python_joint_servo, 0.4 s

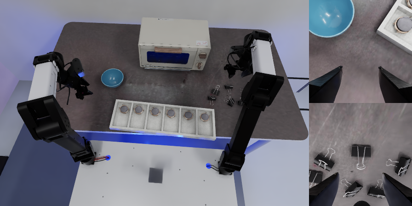R joints -10 127 123 -84 -1 -20, 432 -377 105, 1 0 -100, 17 -99 0, 58. L joints 22 87 71 -70 28 82, 283 335 137, 24 -40 -89, -87 -50 -1, 49. Camera -175 11 857, 49 2 -87, 6 -100 2
right.servo_j([-0.169, 2.210, 2.153, -1.464, -0.013, -0.340])
right.gripper.move(0.058)
left.servo_j([0.388, 1.523, 1.239, -1.215, 0.480, 1.423])
left.gripper.move(0.049)

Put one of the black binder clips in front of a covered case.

left.servo_j([0.389, 1.525, 1.245, -1.225, 0.494, 1.428])
left.gripper.move(0.050)
